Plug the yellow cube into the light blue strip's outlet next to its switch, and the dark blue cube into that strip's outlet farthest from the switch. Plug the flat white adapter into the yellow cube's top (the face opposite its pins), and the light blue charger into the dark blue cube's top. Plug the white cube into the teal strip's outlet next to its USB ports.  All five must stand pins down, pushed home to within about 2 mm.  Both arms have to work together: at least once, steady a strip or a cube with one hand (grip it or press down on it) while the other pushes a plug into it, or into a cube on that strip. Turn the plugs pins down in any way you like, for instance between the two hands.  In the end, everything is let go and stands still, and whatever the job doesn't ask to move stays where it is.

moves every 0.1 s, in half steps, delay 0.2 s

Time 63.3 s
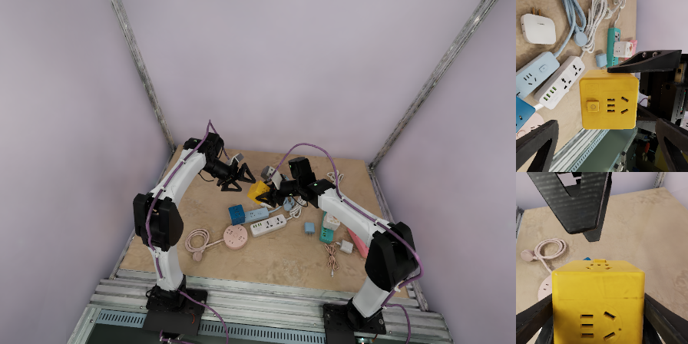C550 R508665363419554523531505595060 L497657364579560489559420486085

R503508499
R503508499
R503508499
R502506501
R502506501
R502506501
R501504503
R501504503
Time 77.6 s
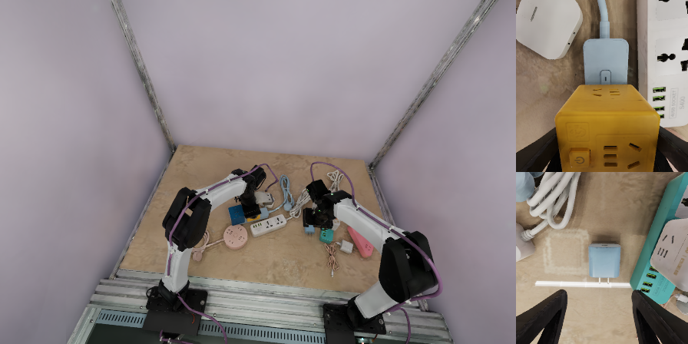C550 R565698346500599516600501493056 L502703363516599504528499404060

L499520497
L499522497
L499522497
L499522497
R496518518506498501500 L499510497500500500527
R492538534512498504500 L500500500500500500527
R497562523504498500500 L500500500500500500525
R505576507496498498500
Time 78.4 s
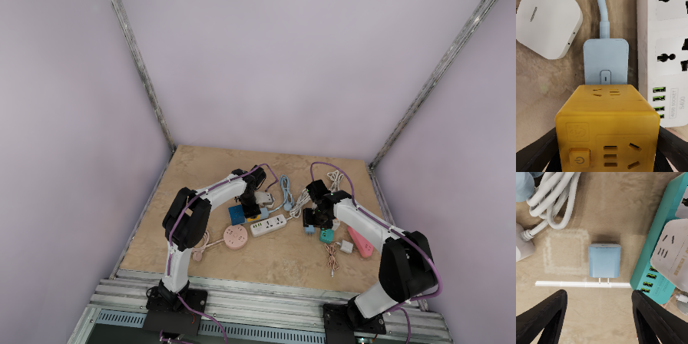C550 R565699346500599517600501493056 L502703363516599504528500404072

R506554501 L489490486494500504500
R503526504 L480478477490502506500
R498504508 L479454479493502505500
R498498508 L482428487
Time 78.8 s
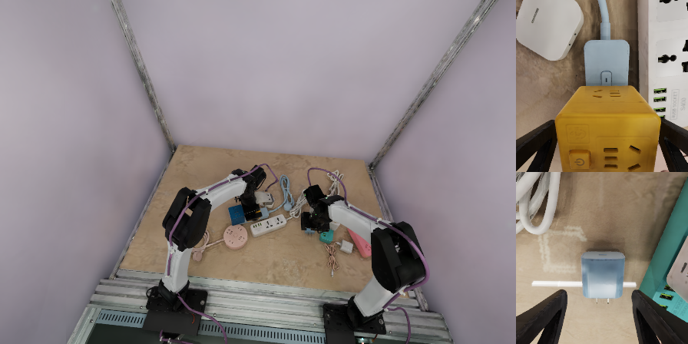C550 R565709346501599514600500492056 L502703363516599504528499404085

R497500505 L491420500504500497500
R498500504 L495418506507500495500
R500514504 L492438503507500495500
R502530505 L490454502
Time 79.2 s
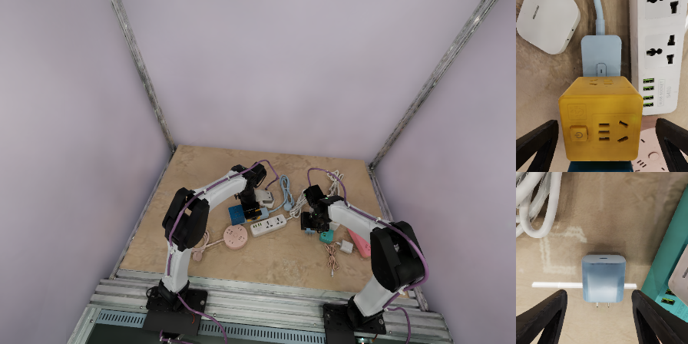C550 R565709347501599515600500493056 L501697362514599502528498404085

R501544507 L491468500
R500554509 L491472500
R500538509 L492472503
R499522506 L492472503
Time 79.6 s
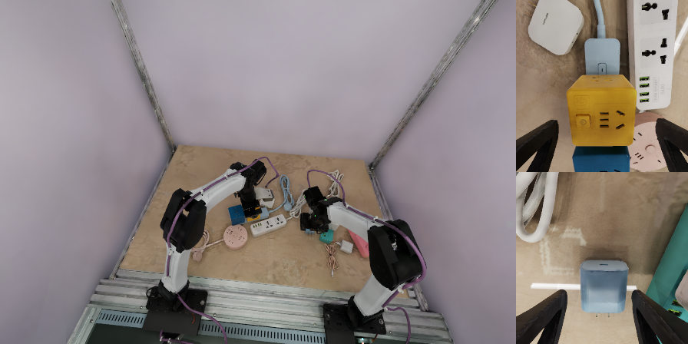C550 R565713348501599515600500493056 L501694362515599503528498404085

R499506506 L492472503
R498502504 L496478504
L499488502
hold
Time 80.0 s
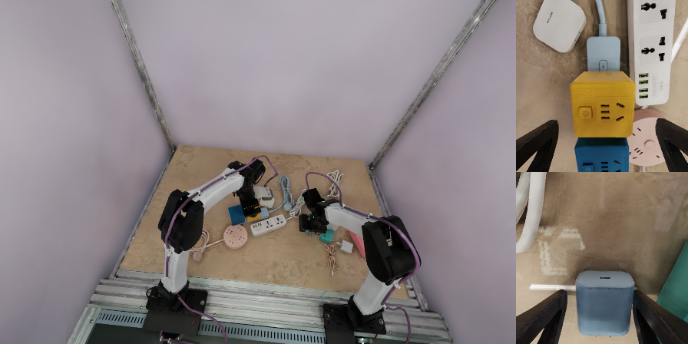C550 R565716349501599516600500493056 L500691362516599504529499404085

R502502496 L501506498
L501506498
L501506498
L501506498
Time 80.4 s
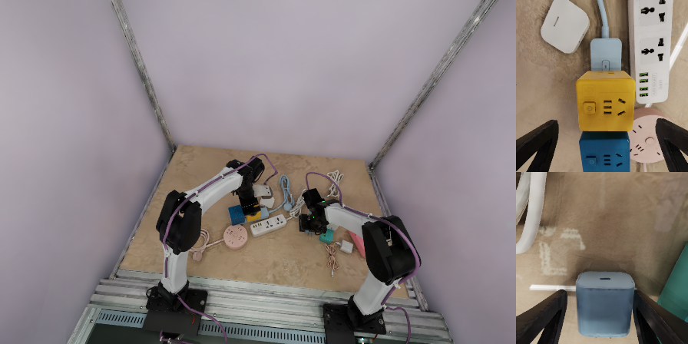C550 R565716349501599516600500493056 L500690363517598505528500404085

L501506498
L501506498
L501506498
L501506498
L501506498
R500500500500500500460 L501506498
R500500500500500500460 L501506498
R500500500500500500460 L501506498
R500500500500500500460 L501506498
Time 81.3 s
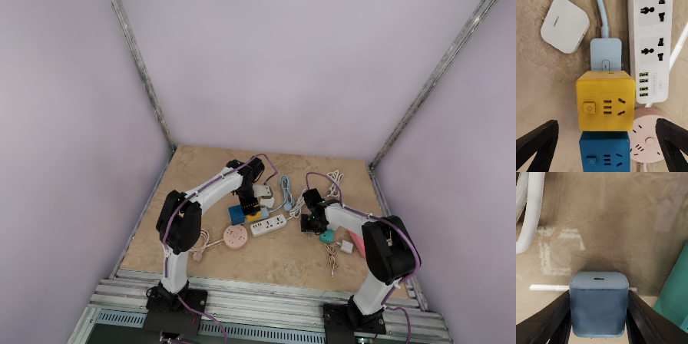C550 R565716349501599516600500493042 L500690363517598505528500404085

R500500500500500500460 L501506498
R505492485493500496490 L498488477479482489494
R509482469487500496490 L496470458460464478494
R499444479489494499490 L483424453439434461480
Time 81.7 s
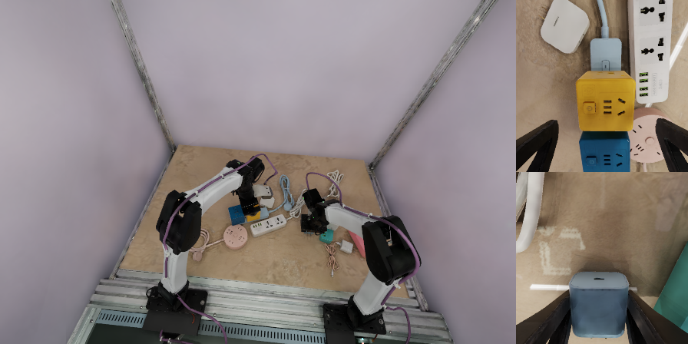C550 R565717349501599516600501493042 L500690362517598505528500404084

R489406490495488502490 L472380462430410447484
R445370535519464516490 L462336477428396437480
R399344581545444531490 L461308480429392431490
R352354590558420540490 L471314486445408435492
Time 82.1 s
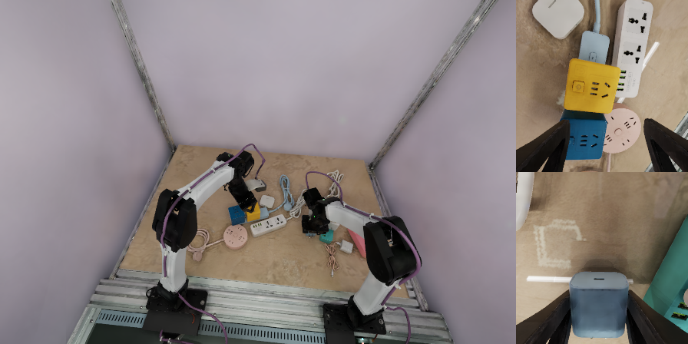C550 R566713346502599510600499496042 L496683359533594489552472419063

R318374581564400541490 L483336489461424440500
R300386561570390539490 L502396479471452459500
R293378553576386540490 L515444474480474472500
R291360543586386543490 L520470479487488482500
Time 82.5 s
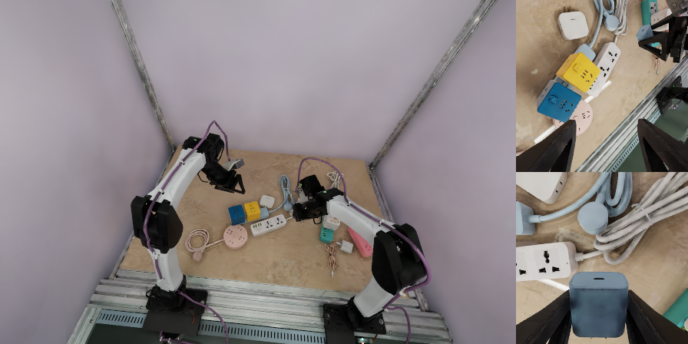C550 R549697356480594527594511531042 L489661361561578491569441458053

R289342533592386544490 L515484483490494488500
R303344514590396543490 L513482487496496491500
R317348496588404539490 L511484487499498493500
R356376488568428534490 L510484489499500493500
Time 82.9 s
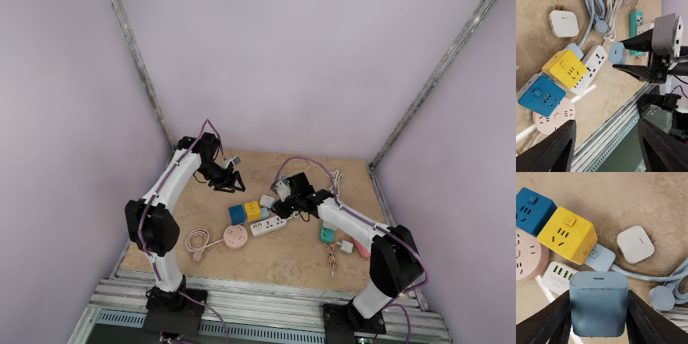C550 R522685360449578535563507577042 L489657359567574491569434469053

R392402488552448526490 L508484488502500492500
R430426496535470520490 L506482492502500492500
R453440504523482516490 L505486494503500495500
R465446507517488515490 L504490500
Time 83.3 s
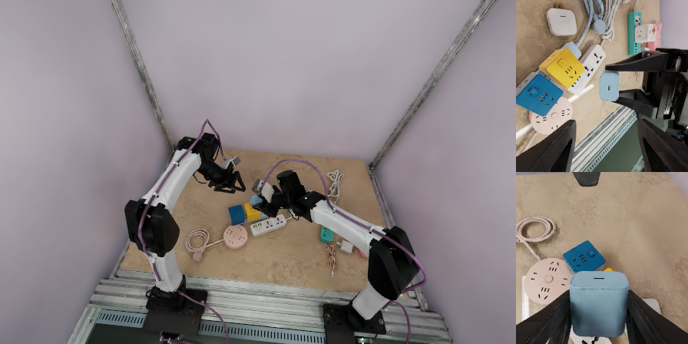C550 R504674357429563532534491594042 L490657358568573490568433470053

R469448509515490514490 L504498502
R470450510515492514490
R470450510513494513490
R474456507512494513490
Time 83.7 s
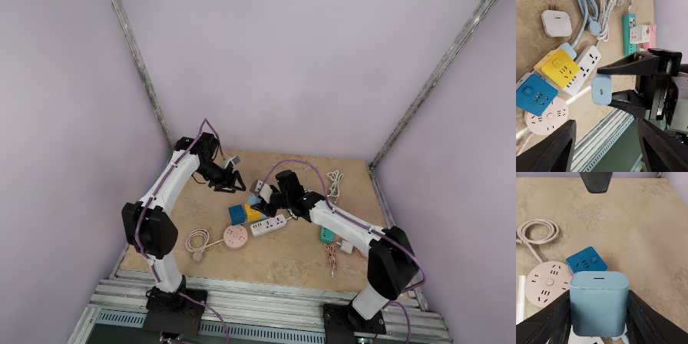C550 R503673357427561531531488594042 L490655357569571491567432470053

R480468504509496509490
R491488500504498504490
hold
R503504499
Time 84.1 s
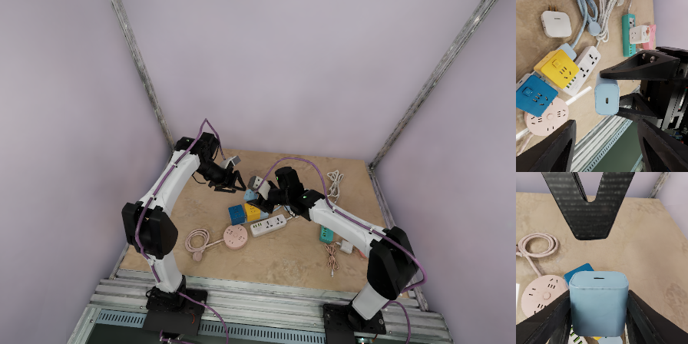C550 R499667358423555533529484594042 L490655357569571491566432469053

R503506499
R504508497
R504508497
R504508497
R504506497
R504506497
R504506497
R503506499
R503506499 L514510516504496500500
R503506499 L530518530512494499500
R503506499 L546540521509496500500
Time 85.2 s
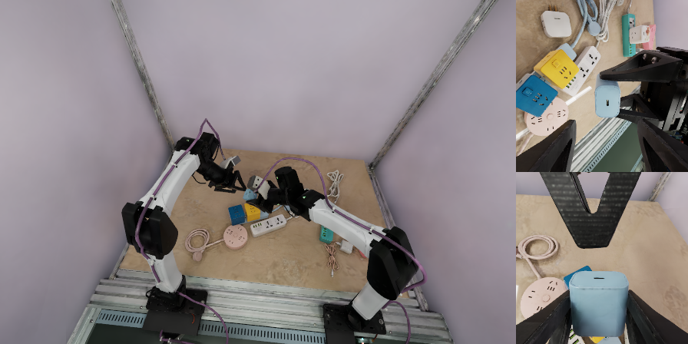C550 R499666358423554533529483594042 L491655357569571492566432469053

R503506499 L553558502504498502500
R503506499 L540556491498500504500
R503506499 L526538488500500504500
R503504499 L507514499
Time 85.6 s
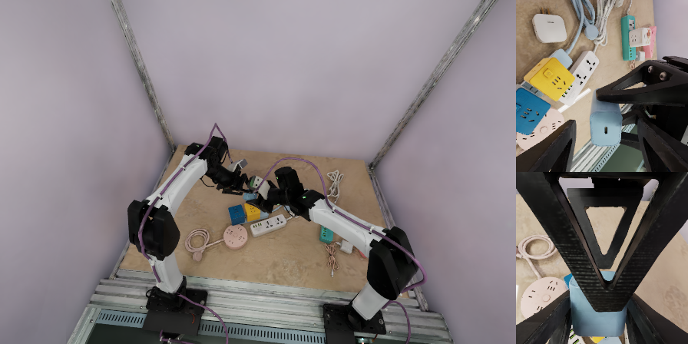C550 R499666358423554533529483594042 L498662358570571491566431469053

L496506503505496503500
L491502504505496503500
L490500502505496503500
L491498500505498503500
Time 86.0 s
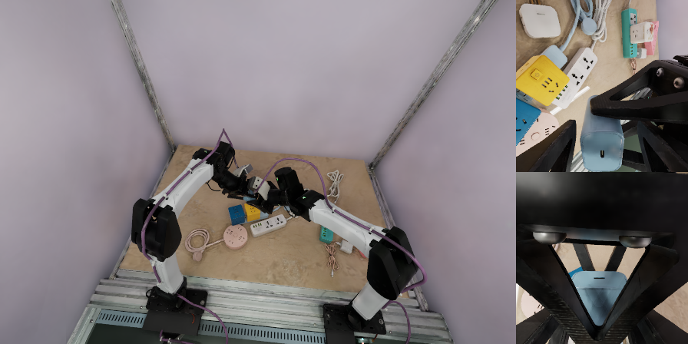C550 R499667358423555533529484594042 L501665356570571489565431469053

L491498500504498504500
L491496500504498504500
L493496501
L496496500
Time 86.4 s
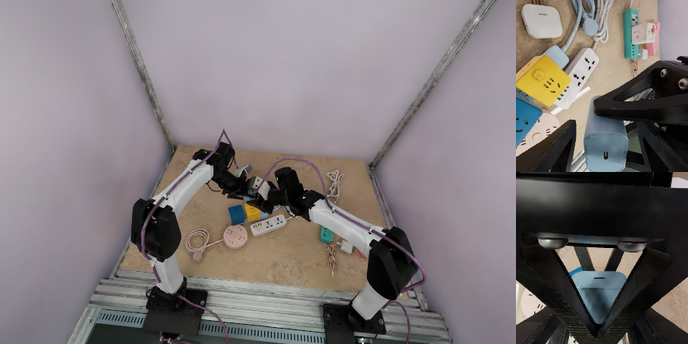C550 R499667358423555533529484594042 L501665356569571490566431469053

hold
hold
hold
hold
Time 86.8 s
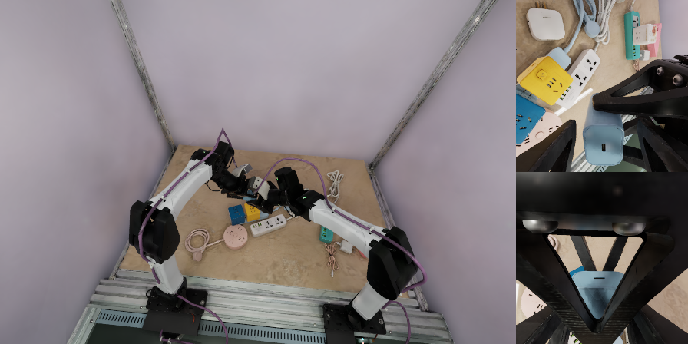C550 R499667358423555533529484594042 L500665356569572492567433468053

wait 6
L500502500498500499460
L500502500498500499460
L500502500498500499461
L503500499499500497473
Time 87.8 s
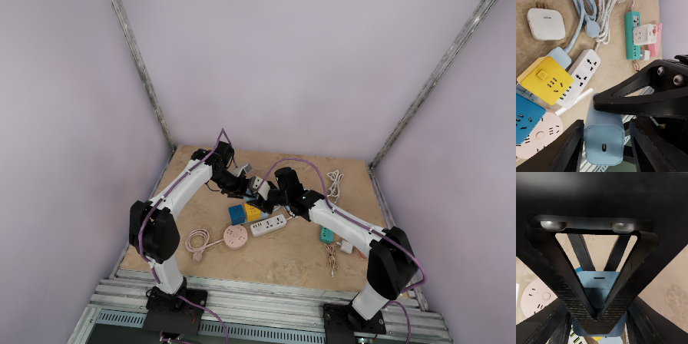C550 R499667358423555533529484594042 L500665357568573492567433468033

L503500499499500497474
L503500499499500497474
R500500500500500500523
R500498500500500500523
R499498502500500500522
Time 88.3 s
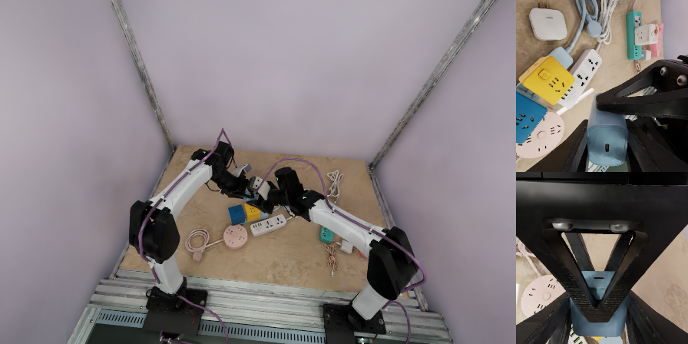C550 R499667358423555533529484594042 L500665357568573492567433468027

hold
L502496501
L502496501
hold
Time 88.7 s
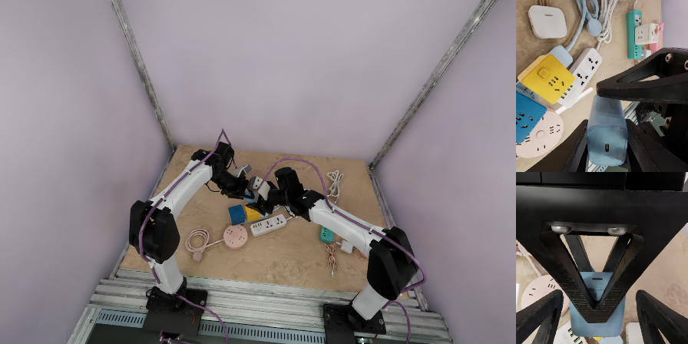C550 R499667358423555533529484594064 L500665356568573491567433469027

R514498489494500499500
R530500479488500496500
R555506476470512492491
R577512476456524489491
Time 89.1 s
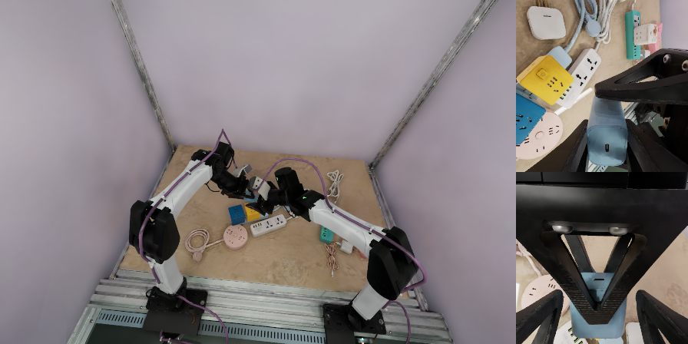C550 R499667358424556533529484594064 L500665356569572491567433469027

R580542491431542486469 L479520498514516521490
R576570509411558480475 L457542496528534543490
R563598522399572474462 L435556496542562568490
R555624529394580467477 L423564497551584586490
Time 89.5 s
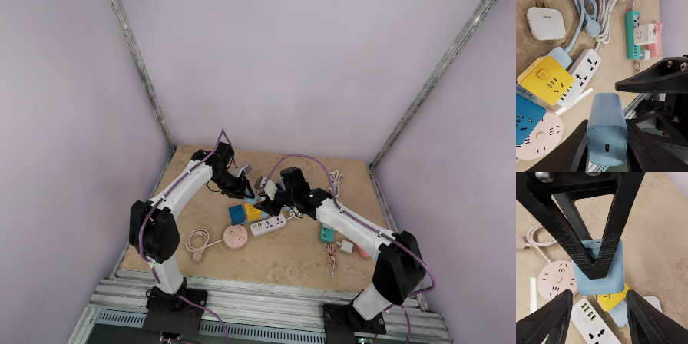C550 R508669355430565529538500592039 L500666356567573491567434466027

R555642528398580462478 L420556503551600595490
R556640526405580462492 L417550501547610599490
R545622531430566470500 L431538513539598587490
R531606536453552479500 L445532524533586572490
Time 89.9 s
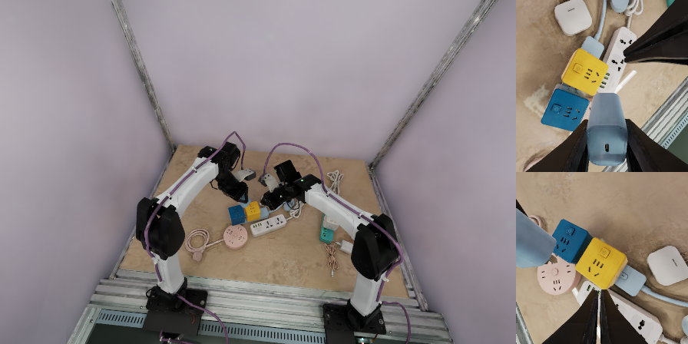C550 R513684361447583517567530568001 L493672357539592493565467431027

R521598520470534485500 L461542521521558553490
R515594510480522490500 L470552514513538538490
R512582504487512494500 L474552503504522529490
R513578502491508496500 L474550494499514524490
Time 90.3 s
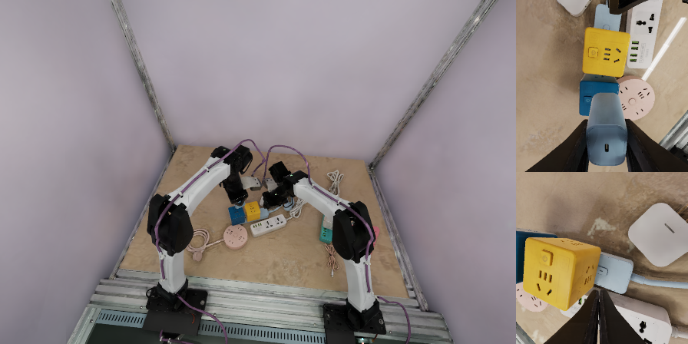C550 R516699366458591507583535543000 L488677359511599498541494409027

R515574496490506493500 L481532497499512520490
R516570495490506493500 L487522500501510516490
R517558493490506493500 L487514503502508514490
R518550491490506493500 L488512501502508514490
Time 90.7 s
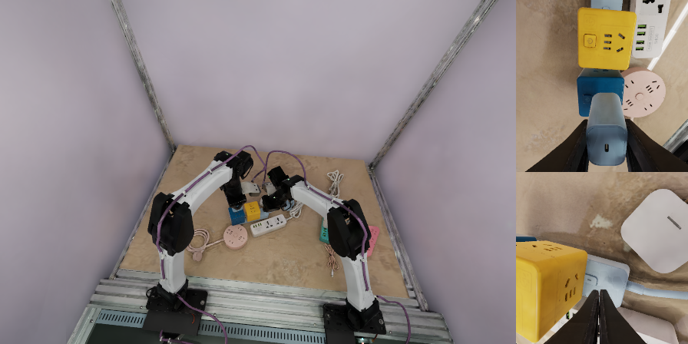C550 R516707366459591506585535540000 L486682358506600497536495407027

R517542493492504494500 L488512501502508514490
R517538493492504494500 L487514498501506516490
R517536493492504494500 L489512499500506513490
R517534493492504494500 L490512497499504511490
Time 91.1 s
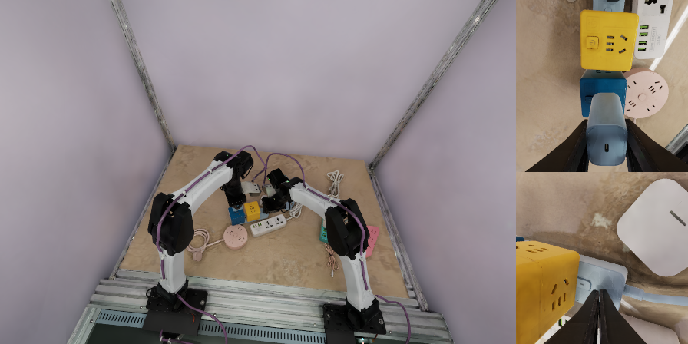C550 R516710366460591506585535539000 L486682359505600499535497406027

R517534493492504494500 L492508498496502507490
R518534491492504494500 L493502496
R517530493492504494500 L497498496
R513530491492502494500 L499496497
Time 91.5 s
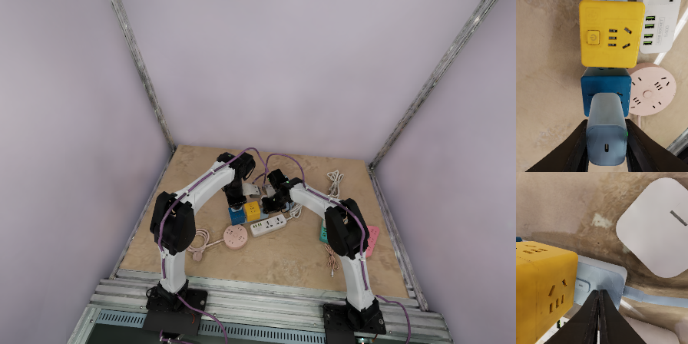C550 R516710366460591506585535539000 L485684359500600499533499406027

R512528490492502494500 L500494500
R512528490492502494500 L502494501
R512528490492502494500 L504494502
R510526489492502494500 L504494502
